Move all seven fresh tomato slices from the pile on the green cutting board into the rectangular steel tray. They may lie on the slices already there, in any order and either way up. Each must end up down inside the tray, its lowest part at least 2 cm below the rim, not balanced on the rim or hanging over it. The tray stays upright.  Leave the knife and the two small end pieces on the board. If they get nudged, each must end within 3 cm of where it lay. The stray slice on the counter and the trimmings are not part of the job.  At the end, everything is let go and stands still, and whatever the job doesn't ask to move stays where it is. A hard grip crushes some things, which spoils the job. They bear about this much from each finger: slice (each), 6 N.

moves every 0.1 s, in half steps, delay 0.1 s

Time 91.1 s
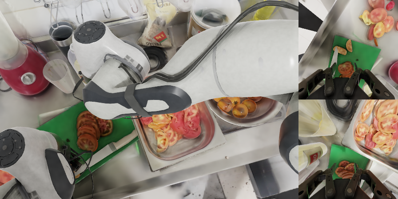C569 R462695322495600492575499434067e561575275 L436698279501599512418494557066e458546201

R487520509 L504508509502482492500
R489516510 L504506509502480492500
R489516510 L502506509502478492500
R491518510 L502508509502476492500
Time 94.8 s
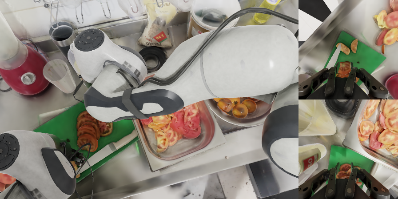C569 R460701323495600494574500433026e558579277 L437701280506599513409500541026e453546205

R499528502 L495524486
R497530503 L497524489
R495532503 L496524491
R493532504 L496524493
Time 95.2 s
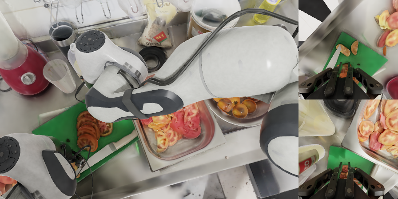C569 R461704323495600493574499433025e558580277 L437704279506599514408500540024e450547208

R490532506 L496524493
R488530505 L496524493
R488530505 L496526493
R486530507 L498526493
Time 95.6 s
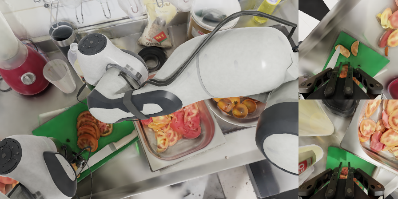C569 R461707323495600493574499433025e557581278 L436706279506599514409500541024e446548211

R485530509 L498526491
R485530509 L500524492
R485530511 L504524493
R485526509 L506520493
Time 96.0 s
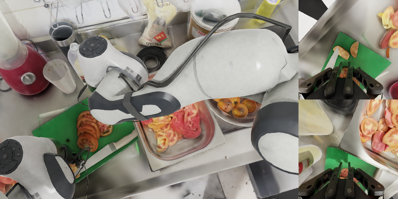C569 R461709323495600493574499433025e557582279 L435709279506599513409500541024e443549213

R485524509 L507518496
R485522509 L509516496
R485522509 L509516496
R485522509 L507514498
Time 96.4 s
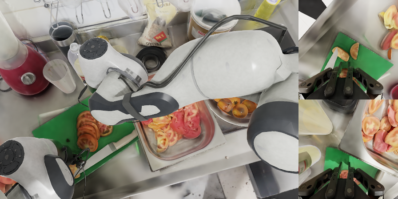C569 R461711323495600493574499433025e556584279 L435711278506599513409500541024e440550215

R485522509 L507514498
R485522509 L507514498
R485522509 L509514498
R487522509 L509516498
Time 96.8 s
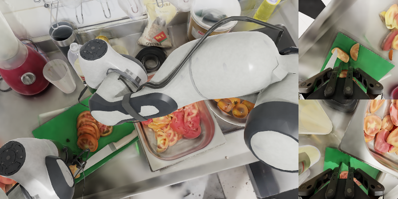C569 R461712324495600493574499433025e555584279 L435712278506599513409500541024e439550217

R488524507 L510516501
R488526507 L508516500
R500500500500500500500 L500500500
hold
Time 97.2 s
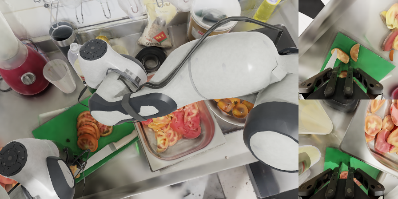C569 R460712324495600493574499433025e555584279 L435713278506599513409500541024e439551217

hold
hold
hold
L504500499
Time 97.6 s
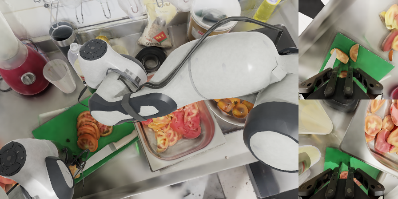C569 R460712324495600493574499433025e555584279 L435713278506599513409500541024e439551217

L504500499
L505502497
L503502497
L503502497
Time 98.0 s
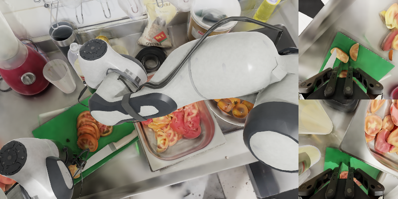C569 R460712324495600493574499433025e555584279 L435713278506599513409500541024e439551217

hold
hold
hold
hold
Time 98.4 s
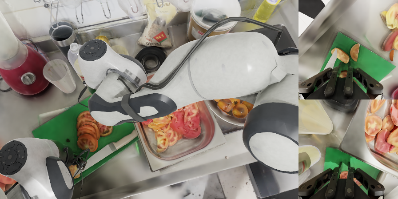C569 R461712324496600493574499433025e555584279 L435713278506599513409500541024e439551217

hold
R499502498 L502502501
R499506496501500502500 L506506500
R497508495 L510508501
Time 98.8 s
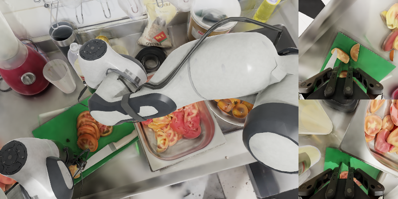C569 R460712324495600493574499433025e555584279 L435713278506599513409500541024e439551217

R496512493 L512508501
R495510486 L514502504
R492510483 L515496506
R488512476499494502500 L518492511
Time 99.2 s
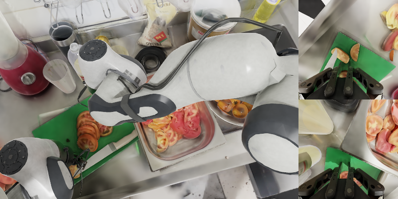C569 R460712324495600494574500433025e555584279 L436713278506599512409500541024e439551217

R485514471498488501500 L517492515
R482518466498482501500 L516492519
R480520466498480501500 L513494522
R478524463498478501500 L511498521
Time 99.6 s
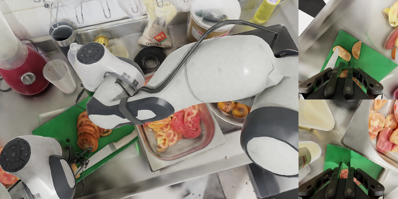C569 R458712321495600494579500438025e554584278 L438712280506599512409501541024e440551218

R478528463498478499500 L509498521
R477526463498476499500 L509502521
R475520461496476499500 L509502521
R475524462496476499500 L509504521
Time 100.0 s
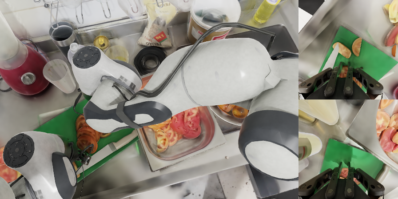C569 R456712319495600494584501445025e553584277 L439712282506599512409500541024e440551219

R477526463496478499500 L509504521
R477530469496482499500 L509504521
R476532471496482499500e486532513 L509504521
R474532466496480499500e486532513 L511506521
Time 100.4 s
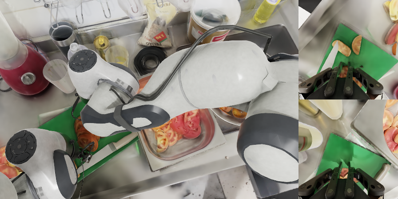C569 R455712316496600494588501453025e552585276 L439712284506599512409500541024e441551220

R474530466496482499500 L511506521
R475530471496486501500 L510506519
R478532474496490501500 L509504515
R481532479496492501500 L509504513
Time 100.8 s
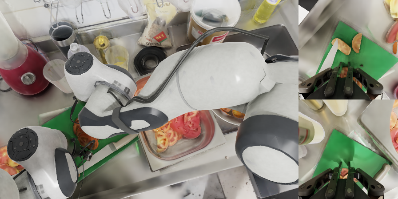C569 R454712315496600494590501457025e551585276 L440713284506599512409500541024e441552220

R483530479496494499500 L507504512
R500500500500500500500 L500500500
hold
hold
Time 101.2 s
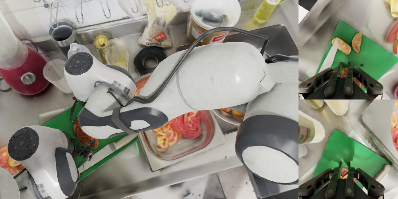C569 R454712315496600494590501457025e551585276 L440713285506599512409500541024e441552221

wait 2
Re500500500
Re498500499
R501504498
R501504498
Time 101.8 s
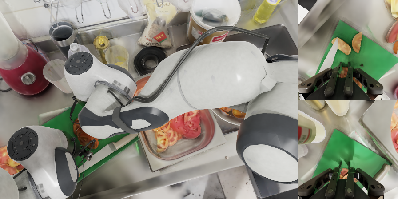C569 R453712315496600494591501458025e552585277 L440713285506599512409500541024e440552221

R501504498
hold
hold
hold
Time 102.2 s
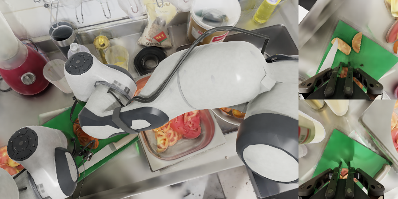C569 R454712315496600494590501457025e552585277 L440713285506599512409500541024e440552221

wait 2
R496500491
R492500482496500499500
R489500472
R483500463
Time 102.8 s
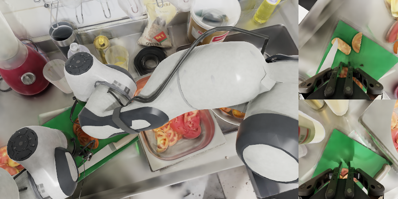C569 R453712314496600494590500457025e551585276 L440713285506599512409501541024e440552221

R480500456494500500500
R478500451491500502500
R480494456489500503500
R483488461486500505500
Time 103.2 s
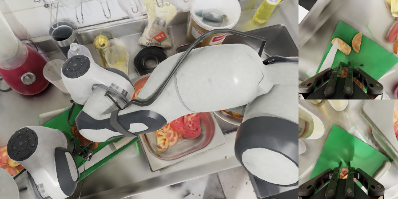C569 R452712310496600492590500457025e551585276 L440713285506599512409501541024e440552221

R486482467486500507500
R485476469483498508500
R485472469481496510500
R485468469481494510500
